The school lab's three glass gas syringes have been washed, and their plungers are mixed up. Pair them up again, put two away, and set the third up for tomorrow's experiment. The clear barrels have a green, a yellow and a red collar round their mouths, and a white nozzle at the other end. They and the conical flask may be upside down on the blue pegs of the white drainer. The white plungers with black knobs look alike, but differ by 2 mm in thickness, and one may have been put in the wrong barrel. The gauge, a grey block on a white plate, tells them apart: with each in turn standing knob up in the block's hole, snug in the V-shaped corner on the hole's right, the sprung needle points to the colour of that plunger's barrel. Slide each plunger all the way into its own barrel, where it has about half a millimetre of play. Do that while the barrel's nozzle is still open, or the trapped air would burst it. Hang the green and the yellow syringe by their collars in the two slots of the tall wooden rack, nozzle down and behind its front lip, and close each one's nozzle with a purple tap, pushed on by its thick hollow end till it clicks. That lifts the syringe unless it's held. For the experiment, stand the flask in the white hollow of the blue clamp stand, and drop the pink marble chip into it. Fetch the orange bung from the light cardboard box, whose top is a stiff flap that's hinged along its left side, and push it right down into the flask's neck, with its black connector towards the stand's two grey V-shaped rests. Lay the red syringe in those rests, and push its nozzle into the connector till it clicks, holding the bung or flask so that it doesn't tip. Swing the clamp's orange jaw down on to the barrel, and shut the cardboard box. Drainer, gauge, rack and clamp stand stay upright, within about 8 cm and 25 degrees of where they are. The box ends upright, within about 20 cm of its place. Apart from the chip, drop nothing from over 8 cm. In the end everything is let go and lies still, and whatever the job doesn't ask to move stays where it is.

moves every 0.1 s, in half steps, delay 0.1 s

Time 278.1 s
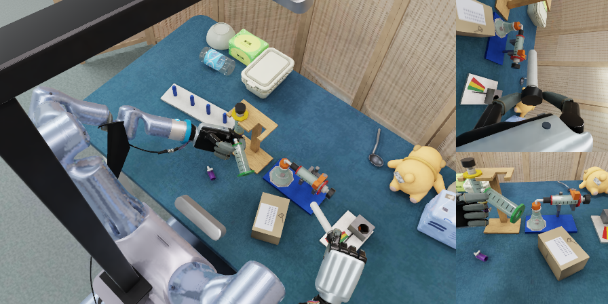C560 R561737329518539590515408537029e541718246 L508753397566466433572555543030e390710402

L547494462476500496490
L555496463472500497490
L549494463475502497490
L551494464475500497490
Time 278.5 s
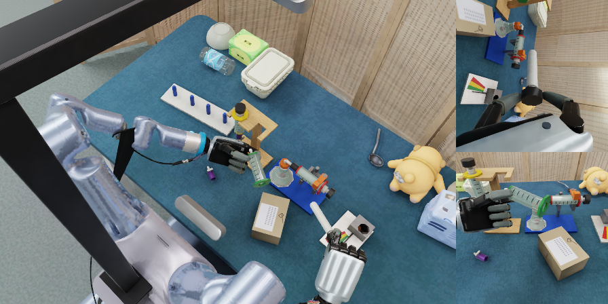C560 R561737329518540590515408537029e539719245 L518752389565452441573560532030e398716402

L559496465473500499490
L554496464476502499490
Re487504493 L556496468476502499490
Re487504493 L556498470473500499490
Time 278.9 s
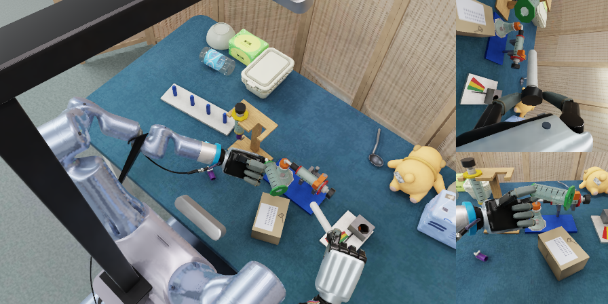C560 R561737329518539590515408537029e539719245 L529752382565443450573565520030e408720402

L552494468477500498490e549522484
L531496480486500499490
L526496487490502498490
L528496490487500500490
